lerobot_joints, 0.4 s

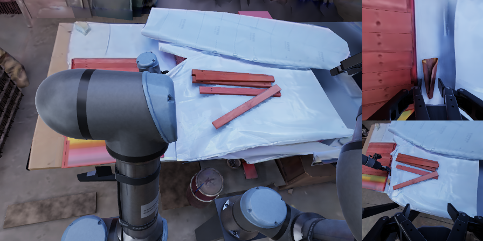R joints -129 -78 -90 -96 112 -45, 309 -540 439, 31 23 -92, 15 -97 -19, 88. L joints -99 -114 -111 -43 77 -10, 518 -32 32, -1 -22 -97, 0 -97 22, 40. Camera -74 85 870, 52 -19 -83, -18 -98 11
{"right_j1.pos": -129.0, "right_j2.pos": -78.2, "right_j3.pos": -90.1, "right_j4.pos": -95.9, "right_j5.pos": 112.3, "right_j6.pos": -45.3, "right_grip.pos": 100, "left_j1.pos": -99.3, "left_j2.pos": -114.0, "left_j3.pos": -111.3, "left_j4.pos": -43.0, "left_j5.pos": 77.2, "left_j6.pos": -9.7, "left_grip.pos": 46}

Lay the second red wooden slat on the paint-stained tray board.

{"right_j1.pos": -129.0, "right_j2.pos": -78.2, "right_j3.pos": -90.1, "right_j4.pos": -95.9, "right_j5.pos": 112.3, "right_j6.pos": -45.3, "right_grip.pos": 100, "left_j1.pos": -98.5, "left_j2.pos": -110.2, "left_j3.pos": -110.1, "left_j4.pos": -48.0, "left_j5.pos": 77.1, "left_j6.pos": -8.8, "left_grip.pos": 46}
